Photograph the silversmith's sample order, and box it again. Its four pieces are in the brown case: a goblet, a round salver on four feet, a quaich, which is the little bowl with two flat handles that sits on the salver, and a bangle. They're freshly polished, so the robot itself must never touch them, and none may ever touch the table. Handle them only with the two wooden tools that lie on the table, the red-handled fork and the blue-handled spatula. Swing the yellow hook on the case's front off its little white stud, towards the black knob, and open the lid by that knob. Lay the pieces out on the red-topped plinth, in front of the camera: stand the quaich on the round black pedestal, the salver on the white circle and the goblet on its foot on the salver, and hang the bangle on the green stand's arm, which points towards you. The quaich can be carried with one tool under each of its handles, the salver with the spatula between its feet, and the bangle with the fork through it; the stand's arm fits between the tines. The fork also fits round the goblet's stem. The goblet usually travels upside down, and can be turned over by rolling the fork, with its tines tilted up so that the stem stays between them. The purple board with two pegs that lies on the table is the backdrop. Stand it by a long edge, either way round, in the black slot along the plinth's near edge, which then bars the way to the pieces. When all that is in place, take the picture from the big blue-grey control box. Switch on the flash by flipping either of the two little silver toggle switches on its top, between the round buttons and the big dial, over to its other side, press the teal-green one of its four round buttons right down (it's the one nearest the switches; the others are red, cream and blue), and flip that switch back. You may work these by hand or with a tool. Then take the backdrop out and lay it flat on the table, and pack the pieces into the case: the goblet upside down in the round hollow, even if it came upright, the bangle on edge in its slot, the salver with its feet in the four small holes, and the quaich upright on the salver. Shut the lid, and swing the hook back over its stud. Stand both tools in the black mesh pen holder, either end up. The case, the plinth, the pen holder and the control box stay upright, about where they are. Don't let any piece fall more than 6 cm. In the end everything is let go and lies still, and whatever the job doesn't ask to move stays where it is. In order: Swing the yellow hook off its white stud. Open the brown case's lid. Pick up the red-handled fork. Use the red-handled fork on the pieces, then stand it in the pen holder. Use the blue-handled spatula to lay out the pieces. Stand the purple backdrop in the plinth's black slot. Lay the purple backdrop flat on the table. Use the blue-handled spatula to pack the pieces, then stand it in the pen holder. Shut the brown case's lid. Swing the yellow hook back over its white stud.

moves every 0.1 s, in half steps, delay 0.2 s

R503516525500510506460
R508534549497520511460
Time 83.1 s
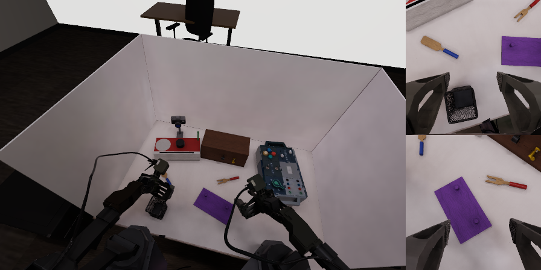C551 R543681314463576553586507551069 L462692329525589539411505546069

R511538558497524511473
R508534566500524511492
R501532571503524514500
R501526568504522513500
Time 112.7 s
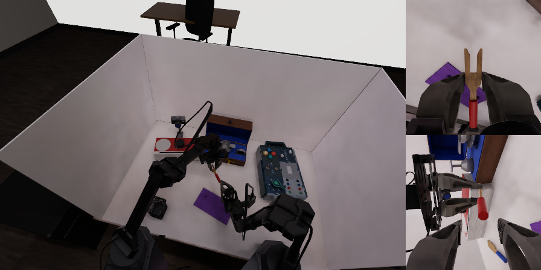C551 R528706338472530591508595471041 L518720362505596474405496468023

L503490506
L501492504
L503490506
L503490506
L501492504
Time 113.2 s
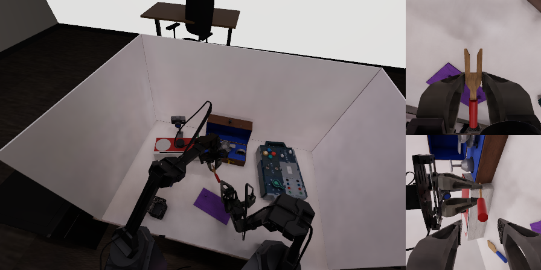C551 R528706338472530591509595471041 L518720362505596474405497470023

L501492504
L504490504
L503492503
L503494503
L503494503
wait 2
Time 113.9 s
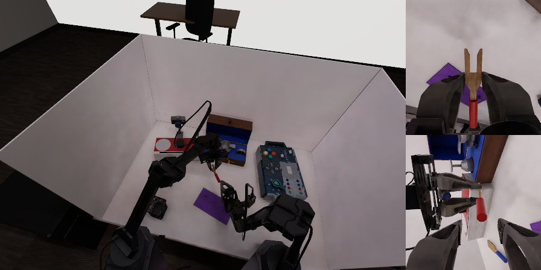C551 R528706338472530591509595471041 L518720363506596474405498470023

hold
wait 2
R497508517
R495514534499502499500
R499510533
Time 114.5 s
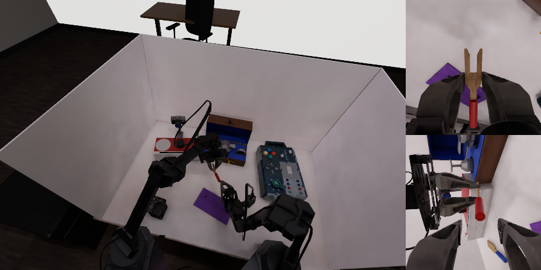C551 R527707338472531591509595471041 L519720363506596474405498470023

R495508534
R489506534
R489508534499500501500
R493502524
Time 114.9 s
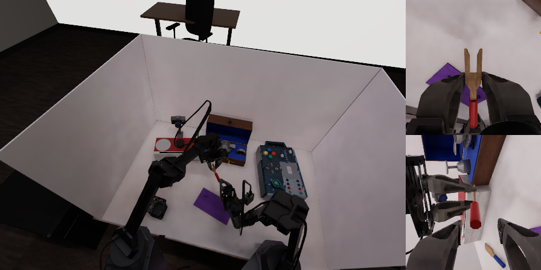C551 R527710342473532591510595470041 L519719363506596474405498470023

R495500523
R492498523
R490498524
R492498523
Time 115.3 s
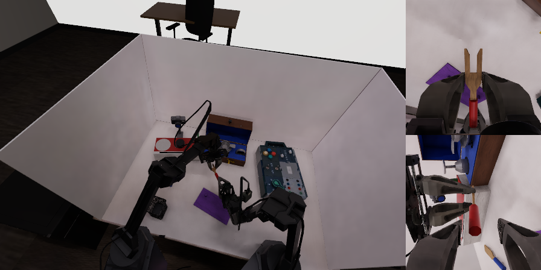C551 R525711345472533590510594469041 L519719363506596474405498470023

R492498523503500503500
R492496523
R495494520
R497492514
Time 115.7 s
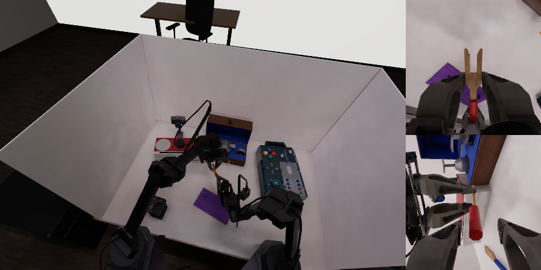C551 R524711347471533590510594469041 L519719363506596474405498470023

R499494510
R502494510
R502494510
R499494510
R500494508
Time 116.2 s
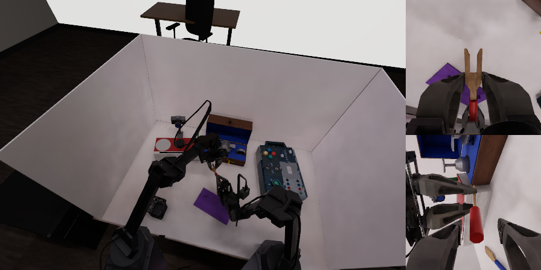C551 R524711348471532590510595469041 L519719363506596474405498470023

R500496506
R499498501
hold
hold
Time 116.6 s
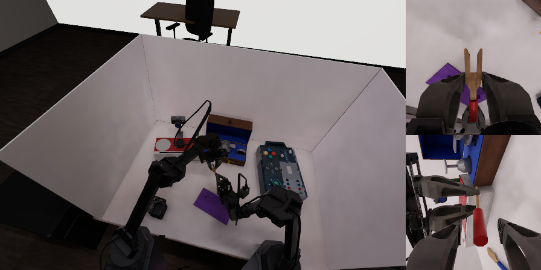C551 R524711349472532591509595470041 L519719363506596474405498470023

R500498500500500500460
R500498500500500500460
R500498500500500500473
R500500500500500500488
R500500500500500500488
